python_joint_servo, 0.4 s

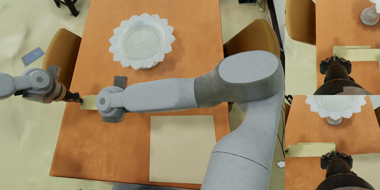R joints 15 73 -81 104 150 7 72, 419 10 78, 30 -1 -95, -4 -100 0, 9. L joints -46 -39 121 -107 -148 24 -36, 427 280 77, 14 0 -99, -2 -100 0, 9. Camera 159 -186 849, 36 20 -91, 8 -98 -18
right.servo_j([0.263, 1.271, -1.406, 1.823, 2.611, 0.121, 1.254])
right.gripper.move(0.009)
left.servo_j([-0.811, -0.685, 2.108, -1.861, -2.578, 0.416, -0.622])
left.gripper.move(0.009)

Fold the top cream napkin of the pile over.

right.servo_j([0.234, 1.287, -1.420, 1.697, 2.595, 0.044, 1.187])
right.gripper.move(0.000)
left.servo_j([-0.710, -0.769, 2.071, -1.716, -2.579, 0.430, -0.554])
left.gripper.move(0.000)
